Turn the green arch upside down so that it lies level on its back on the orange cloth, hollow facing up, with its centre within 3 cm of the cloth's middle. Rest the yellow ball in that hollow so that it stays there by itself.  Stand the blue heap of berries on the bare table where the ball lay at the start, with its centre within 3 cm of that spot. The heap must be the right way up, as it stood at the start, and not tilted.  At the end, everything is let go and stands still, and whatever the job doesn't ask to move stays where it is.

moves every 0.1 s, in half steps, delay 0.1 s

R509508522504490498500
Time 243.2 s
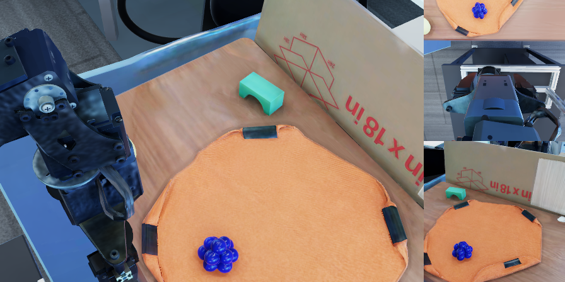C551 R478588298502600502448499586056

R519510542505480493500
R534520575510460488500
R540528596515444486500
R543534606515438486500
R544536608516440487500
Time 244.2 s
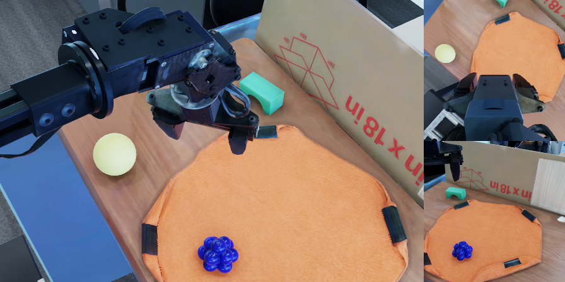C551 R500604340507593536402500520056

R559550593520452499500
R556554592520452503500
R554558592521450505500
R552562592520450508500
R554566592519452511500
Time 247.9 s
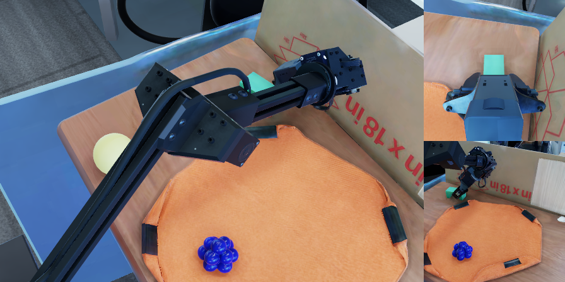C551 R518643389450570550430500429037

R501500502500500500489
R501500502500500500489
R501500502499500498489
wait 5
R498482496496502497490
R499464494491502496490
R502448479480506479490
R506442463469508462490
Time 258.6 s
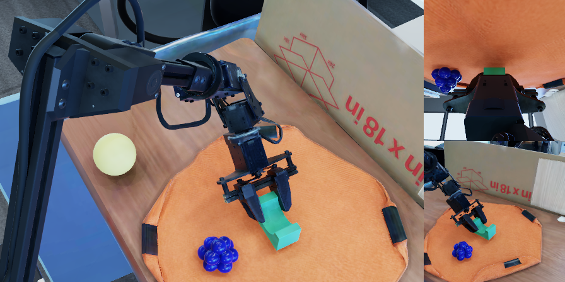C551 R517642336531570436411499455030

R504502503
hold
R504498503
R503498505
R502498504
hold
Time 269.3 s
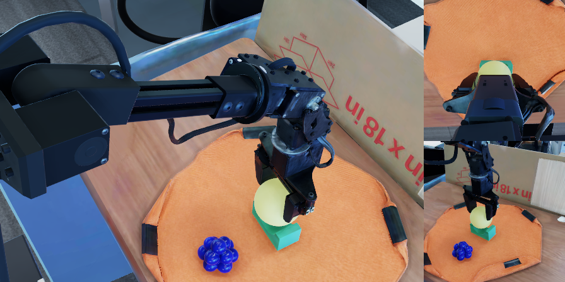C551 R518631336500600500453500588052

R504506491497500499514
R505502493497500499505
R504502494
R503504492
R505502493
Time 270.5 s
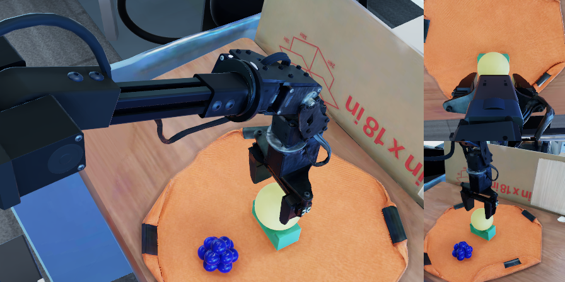C551 R514627333499600499453500588055

R429522458
R446526469
R470528482499498498500
R484528490
R496514497
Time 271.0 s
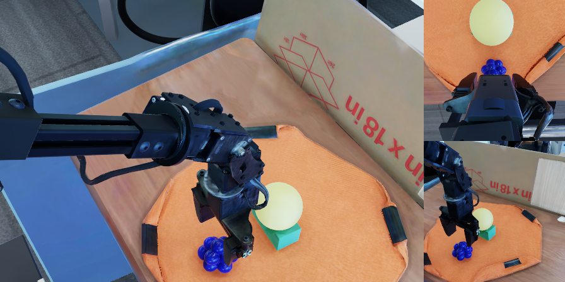C551 R501634325500600499451500587055

R499504498
hold
hold
R500518500500502500500
R498536501501504502500
R494546501
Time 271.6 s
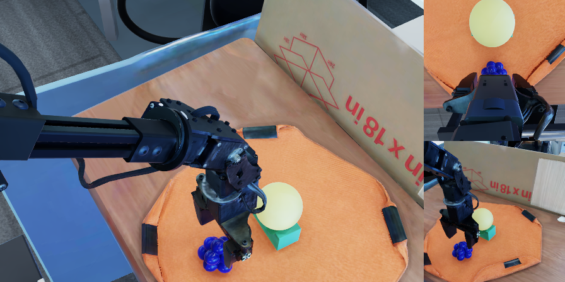C551 R501636325502600501452500587055

R495546498
R495534498
R496524500
R498512501499500503471
R496506500499500503471
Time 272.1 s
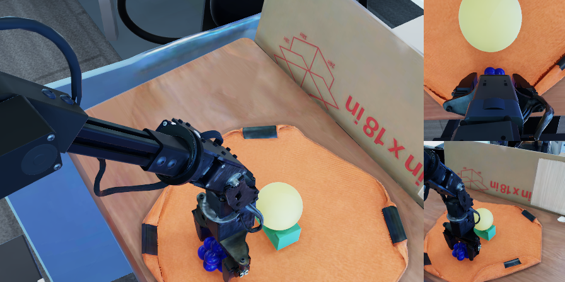C551 R501645325501600500452501588052

R496500500501502502480
R498500501501502502480
R498500501500502500480
hold
hold
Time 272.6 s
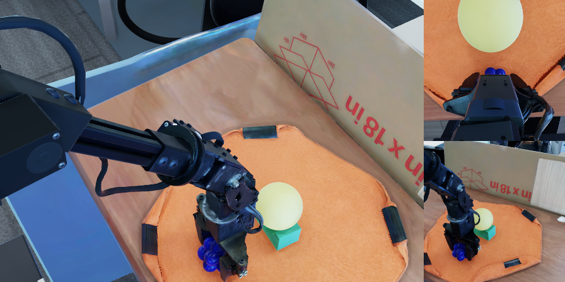C551 R501645325500600500452500588048

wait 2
R503480501502498499490
R508458503501496497490
R483450524
R462446549
R436458573503496496490
R423470587505494497490
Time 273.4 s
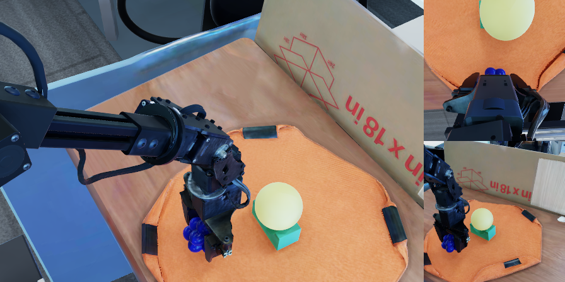C551 R495638330499600498455501590048

R414486587503492501490
R413496585498490501490
R412506586501490502490
R412516588501490502490
R425526572500492500490
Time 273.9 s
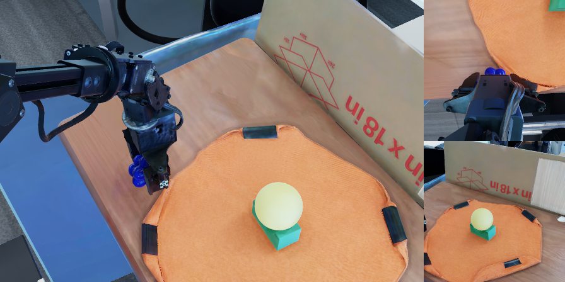C551 R478636350500600501455500589048

R435534558498494501490
R460540527496494502490
R479542504496496502490
R493530495
R497518499
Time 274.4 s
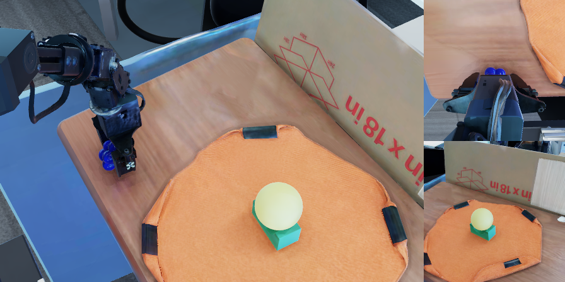C551 R468644360500600500452500587048

R499508498
R499504498
hold
hold
R498504501
R500508500
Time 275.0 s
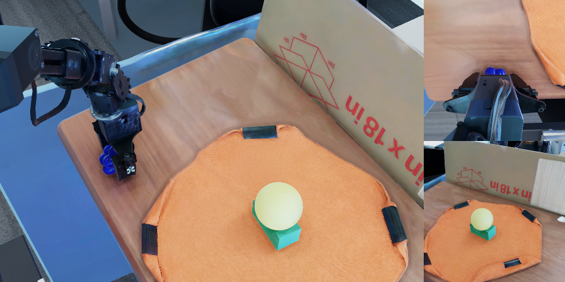C551 R467645360500600500452500588048

R499508498
R499506498
R500502500498500501514
R500502500500500500509
R499504498498502501508
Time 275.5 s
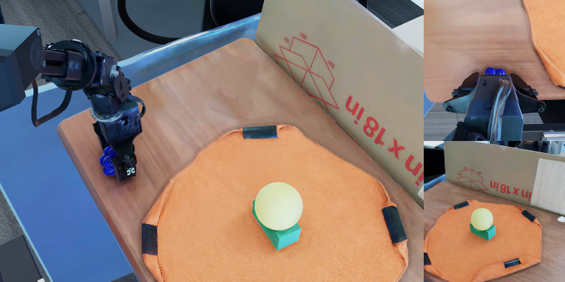C551 R467646360500600500452500588051

hold
hold
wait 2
R500480504503500501500
R500458509
R514426502504504498500
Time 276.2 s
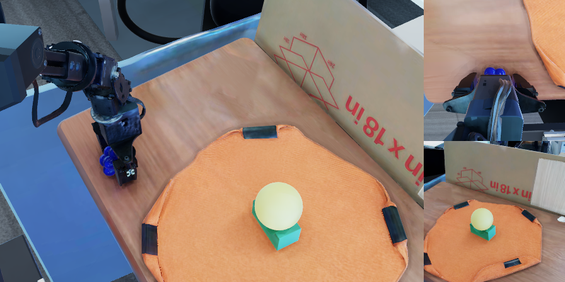C551 R467646359499600498452501588056

R531402495504510495500
R559394479506516495500
R578398464506518495500
R579422462504520495500
R569444467504516495500
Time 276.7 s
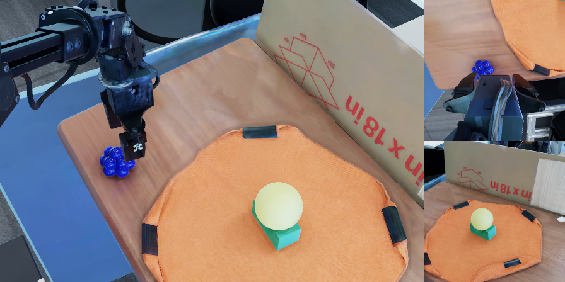C551 R474627355498600498460501592056

R543470478503508496500
R522482491503504496500
R512490496
R509492495
R507490496
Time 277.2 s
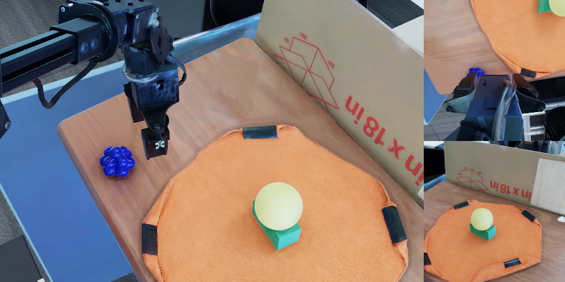C551 R480622352498600499465500594056

R507492496
R509492495
R509490495
R507492496
R507492496
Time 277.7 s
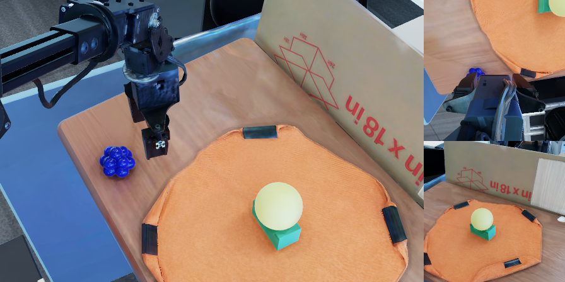C551 R480622352498600499465500594056

R507490496
R507492496
R507492496
R509492495
R507490496
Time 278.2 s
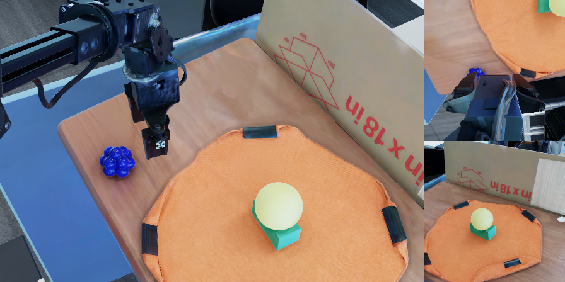C551 R480622352498600499465500594056

R507492496
R509492495
R507492496
R507492496
R507490496
R506492495
R507492496
R509492495
done
